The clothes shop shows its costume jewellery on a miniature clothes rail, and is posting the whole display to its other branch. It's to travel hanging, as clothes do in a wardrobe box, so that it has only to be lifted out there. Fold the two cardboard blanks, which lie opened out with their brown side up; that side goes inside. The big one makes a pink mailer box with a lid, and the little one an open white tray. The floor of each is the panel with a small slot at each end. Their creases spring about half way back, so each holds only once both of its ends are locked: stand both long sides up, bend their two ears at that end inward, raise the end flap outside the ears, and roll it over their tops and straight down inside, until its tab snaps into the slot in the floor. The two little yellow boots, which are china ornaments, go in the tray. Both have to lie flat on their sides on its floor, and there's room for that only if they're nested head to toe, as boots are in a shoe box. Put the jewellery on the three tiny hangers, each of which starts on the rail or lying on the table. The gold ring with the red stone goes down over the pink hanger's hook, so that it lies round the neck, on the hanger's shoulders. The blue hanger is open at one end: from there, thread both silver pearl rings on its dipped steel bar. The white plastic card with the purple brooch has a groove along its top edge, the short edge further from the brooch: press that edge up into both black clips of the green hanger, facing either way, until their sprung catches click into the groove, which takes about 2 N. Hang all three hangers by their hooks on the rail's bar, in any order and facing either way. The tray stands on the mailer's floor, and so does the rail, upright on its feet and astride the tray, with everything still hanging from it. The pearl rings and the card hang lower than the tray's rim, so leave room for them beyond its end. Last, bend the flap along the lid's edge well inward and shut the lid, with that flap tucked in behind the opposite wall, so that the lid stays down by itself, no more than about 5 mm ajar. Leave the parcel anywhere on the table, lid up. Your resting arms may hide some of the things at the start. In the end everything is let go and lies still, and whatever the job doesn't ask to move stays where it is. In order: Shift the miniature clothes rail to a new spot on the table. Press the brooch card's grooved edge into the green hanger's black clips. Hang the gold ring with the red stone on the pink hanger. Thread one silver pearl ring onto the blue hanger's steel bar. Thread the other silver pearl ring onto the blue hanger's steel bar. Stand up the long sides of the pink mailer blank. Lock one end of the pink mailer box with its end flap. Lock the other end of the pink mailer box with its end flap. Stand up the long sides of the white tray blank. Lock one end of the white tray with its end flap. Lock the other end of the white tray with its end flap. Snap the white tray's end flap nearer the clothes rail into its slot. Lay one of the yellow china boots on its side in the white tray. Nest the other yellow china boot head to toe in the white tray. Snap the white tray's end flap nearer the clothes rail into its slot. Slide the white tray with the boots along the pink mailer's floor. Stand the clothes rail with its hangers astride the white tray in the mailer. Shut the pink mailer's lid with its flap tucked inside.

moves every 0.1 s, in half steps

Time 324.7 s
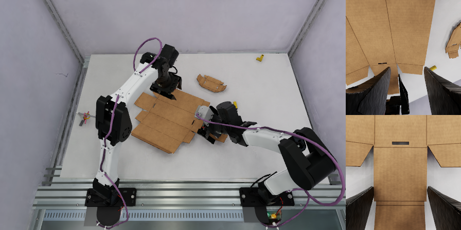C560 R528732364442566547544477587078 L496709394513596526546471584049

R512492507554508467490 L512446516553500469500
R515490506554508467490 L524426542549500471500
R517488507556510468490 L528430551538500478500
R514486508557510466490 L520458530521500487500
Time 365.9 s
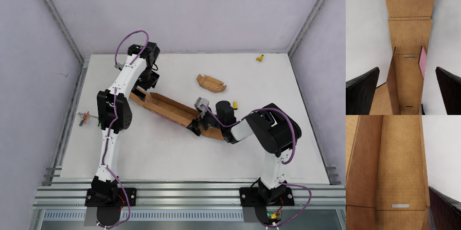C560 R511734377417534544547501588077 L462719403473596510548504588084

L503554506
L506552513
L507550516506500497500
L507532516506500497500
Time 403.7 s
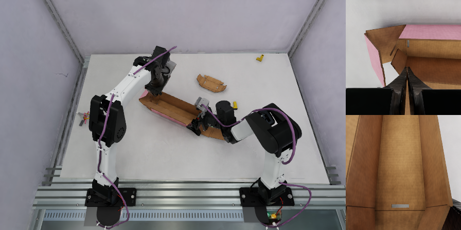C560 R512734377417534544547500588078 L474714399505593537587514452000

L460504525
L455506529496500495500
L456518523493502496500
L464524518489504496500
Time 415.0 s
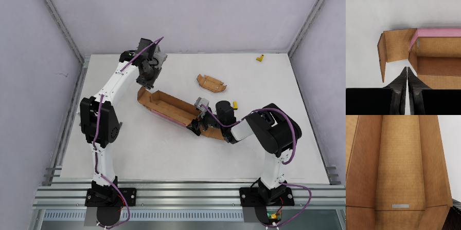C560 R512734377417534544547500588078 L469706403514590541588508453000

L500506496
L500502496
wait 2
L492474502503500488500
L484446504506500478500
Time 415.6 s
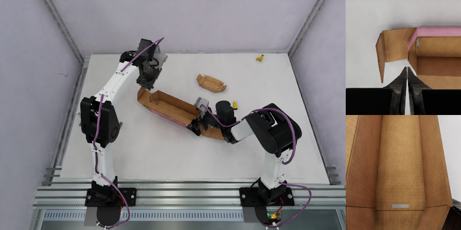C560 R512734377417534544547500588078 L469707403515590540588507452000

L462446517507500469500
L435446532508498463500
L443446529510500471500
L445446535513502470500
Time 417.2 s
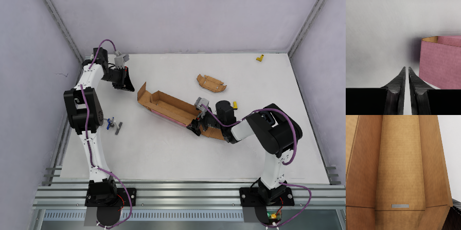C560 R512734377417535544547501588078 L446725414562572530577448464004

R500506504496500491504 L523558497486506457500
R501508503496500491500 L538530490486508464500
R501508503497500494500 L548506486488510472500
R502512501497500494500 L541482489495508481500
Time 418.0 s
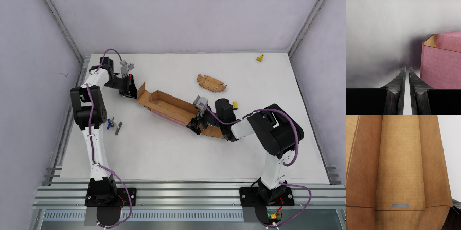C560 R511733377417537543546500589078 L452734410573566519568434468004

R504512498 L539470488493508489500
R504512498 L534470490494506490500
R504512498 L531468490494506490500
R502510497 L531468490493506492500
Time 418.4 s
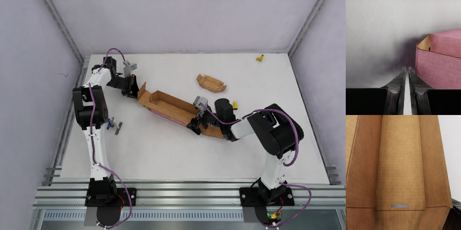C560 R512734377418537543546500589078 L456733409574566515567433467004

R502508497 L532468489493506492500
R501508498 L528470491496504491500
R501506498 L523474493496504491500
R499504497 L517476494496502491500
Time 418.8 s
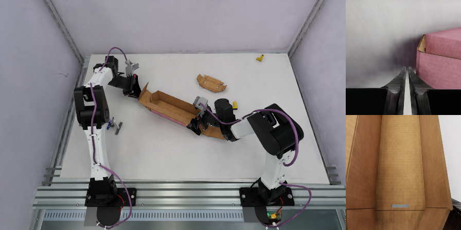C560 R512734377418538543546500589078 L457732408574566514566433467004

R501504498 L516476496498502492500
R501504498 L516476496498502492500
R501504498 L516476496498502492500
R500504500 L516476496498502492500
R501504498 L514478499500502493500
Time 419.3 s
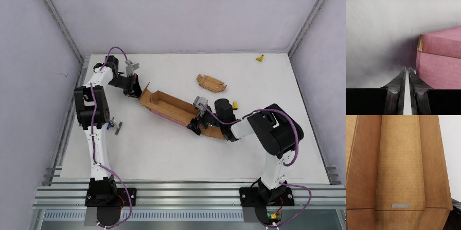C560 R512734377418538543546500589078 L458731408575565513565431467004

R501504498 L510484499
L504490500
L499494502
L499496502
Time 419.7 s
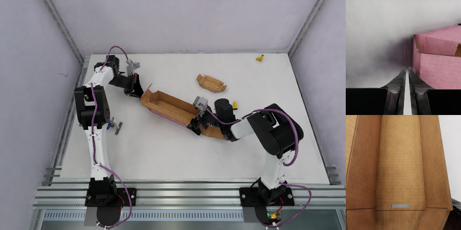C560 R512734377418538543546500589078 L460729407577563512563429467004

L498498503
L496498502
L496498502
L496498502
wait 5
L503498499499500502500
L509496496
L509498496
L513496494498504503500
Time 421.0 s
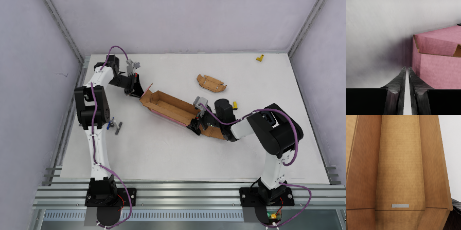C560 R512735377418538543546500589078 L460729407577563512563429468004

L518496490498504503500
L517496491498504503500
L511500493
L507500492
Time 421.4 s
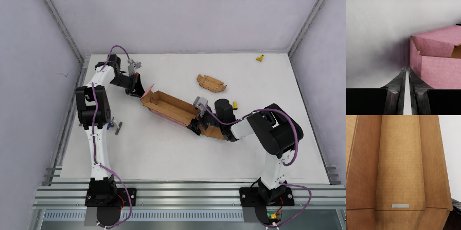C560 R512735377418538543546500589078 L461729407577563511563429467004

L507500492
L507500492
L507500492
L506500494
L506500494
L505498496
L505498496
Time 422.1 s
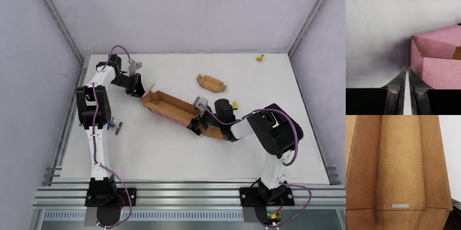C560 R512735377418538543546500589078 L462729407576564510564430467004

L504496498
L502496497
L501496498
hold
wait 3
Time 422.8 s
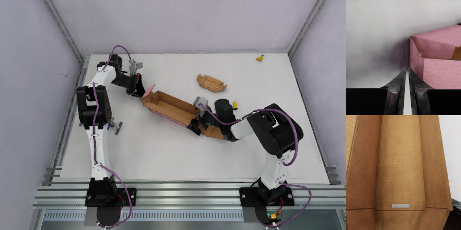C560 R512735377418538543546500589078 L462729407576565510564430467004

hold
hold
hold
L498504499
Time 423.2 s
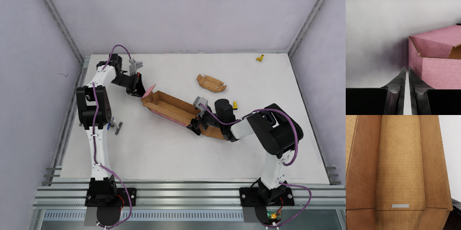C560 R512735377418538543546500589078 L462728407576564510564431466004

L498504499
L503502495
L508502493
L508502493
L513498494
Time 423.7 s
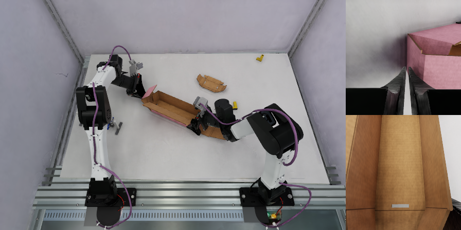C560 R512735377418538543546500589078 L463728405576565509564430468004

L516498496500502500500
L515498497
L511500502
L505502503
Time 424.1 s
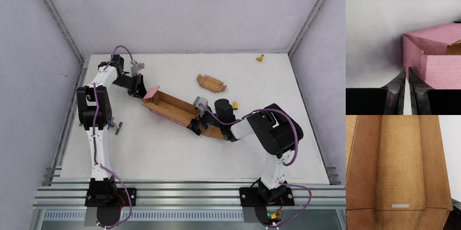C560 R512735377418538543546500589078 L464728404576565508563430468004

L502502504
L502502504
L502502504
L502502504
L502502504
L502502504
L502502504
L502502504
L502502504
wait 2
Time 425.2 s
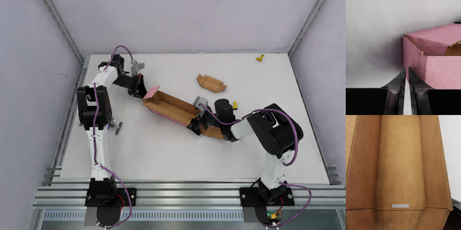C560 R512735377418538543546500589078 L464728404576565509564430467004

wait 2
L504492498
L508484493
L511476493498498499505
L512468491498498499505
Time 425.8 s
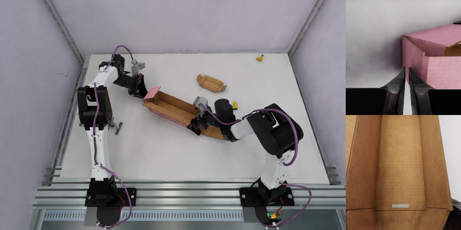C560 R512735377418538543546500589078 L465728404576565509564430468004

L511462490499500497505
L505458491499500495500
L500460493497498494512
L496462495495498493511
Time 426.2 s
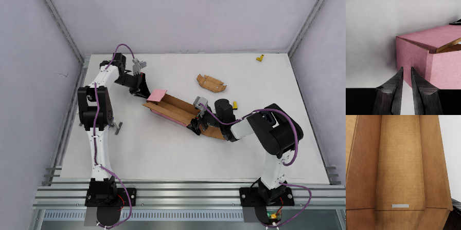C560 R512735377418538543546500589078 L467725404576565509564430467010

L495458497496498491517
L494454499497500489510
L495460497495500488517
L495464497495500488511
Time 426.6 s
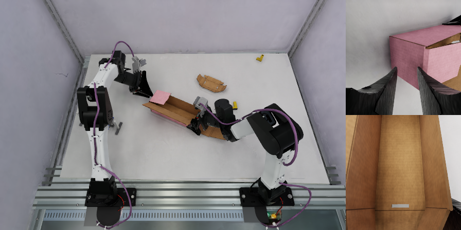C560 R512735377418538543546500589078 L467721404577563508562428468032

L493472496495500488518
L491478495493498489512
L494482494495498493512
L497488494497498498505
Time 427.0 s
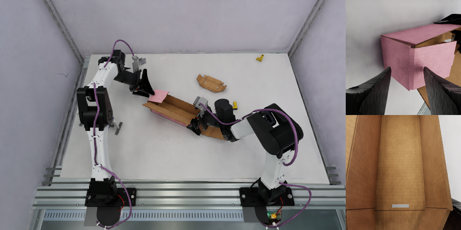C560 R512735377418538543546500589078 L469719403580560506559425470049

L500490493499498502507
L503492490502498504500
L507492488507498511500
L509496489510498518500
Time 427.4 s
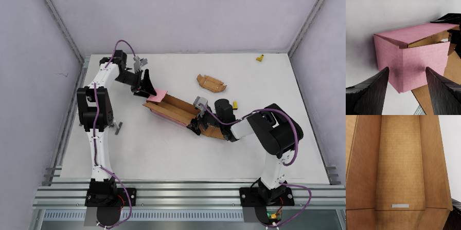C560 R512735377418538543546500589078 L471717401579561506559425470054

R499498502501500503508 L507502495515498525500
R499496502501500505500 L505504499516498528500
R500496500503500506514 L506506497516496528495
R500494500506500510500 L506506497516496528495
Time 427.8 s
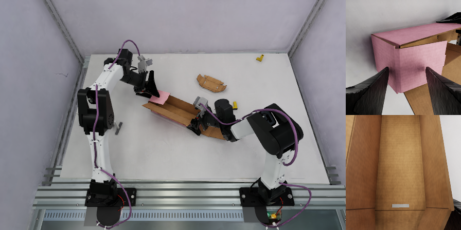C560 R512735377418538543546500589081 L474717399572568510567434465053

R497494501506500510500 L503508499519496532494
R495490504506500510495 L496512502519496534500
R494490503504500509495 L494520503518496536495
R495490504505500507495 L495522501519496539500
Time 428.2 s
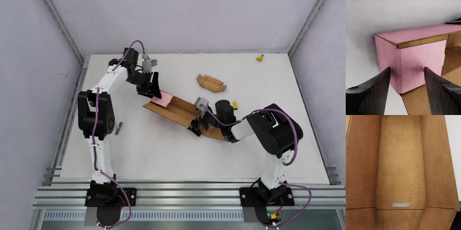C560 R512735377418537543547500588081 L476717399562577517575448459048

R495490504505500507500 L492524502519496539506
R495490504505500507500 L491526504519496539500
R495492504505500507500 L491528504517496538506
R495492501504498505500 L489530503516496540500
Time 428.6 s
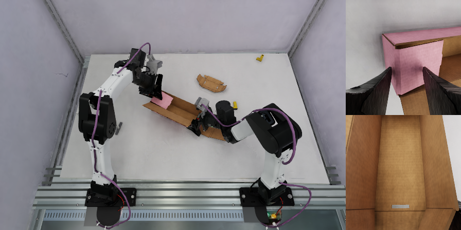C560 R512735377417535544547501588080 L476718399550583524582463455045

R496494502 L486532504517496538504
R498496499 L485532503517496538500
R498496499 L484534504516496537490
R498496499 L484534504516496537495
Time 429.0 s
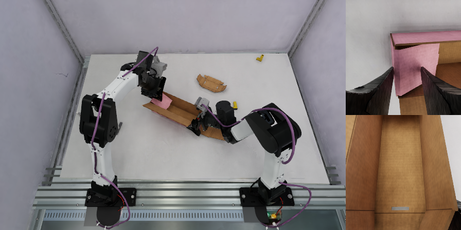C560 R512734377417534544547501588080 L476721399534588533587483454038

L485532503510498527500
L487530502505498519500
L486526501502500513500
L486526501499500509500
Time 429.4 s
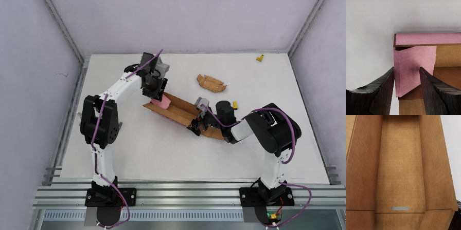C560 R512734377417534544547501588080 L476721399528589536588491454036

L486524501499500509500
L488524500499500506500
L488522500499500506500
L490518501
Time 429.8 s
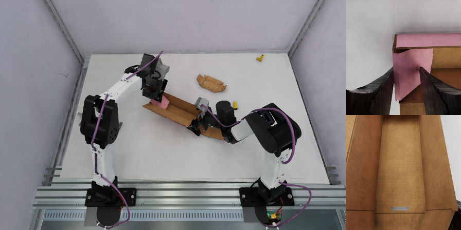C560 R511734377417534544547500589080 L475723399527589536588492454036

L492514502
L492510502
L494510503
L494510503
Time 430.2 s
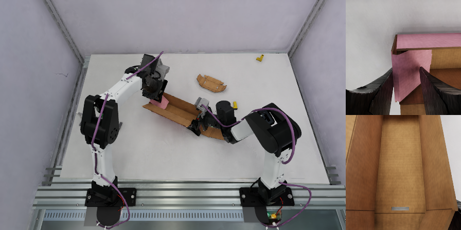C560 R511734377417533544546500589080 L475723399526589536588493454036

L495508501
L495504501
L496498502
L496496502
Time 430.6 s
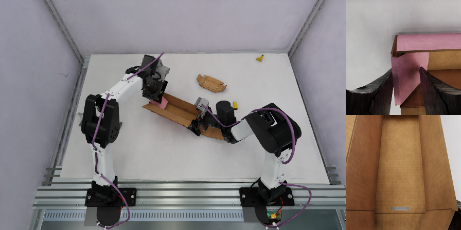C560 R511734377416534544546500589080 L475725399526590535588493454036

L496496502
L496496502
L497496501
L499496502
hold
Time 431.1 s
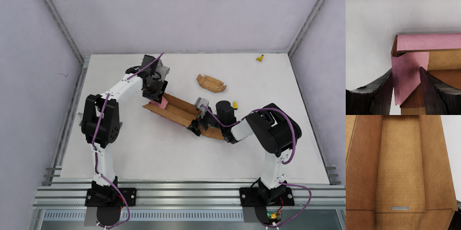C560 R512734377417534543546500589080 L475725399526590535588493453036

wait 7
L499500502502500504495
L496502502504500505495
L494504503505500507491
L490508506505498507494
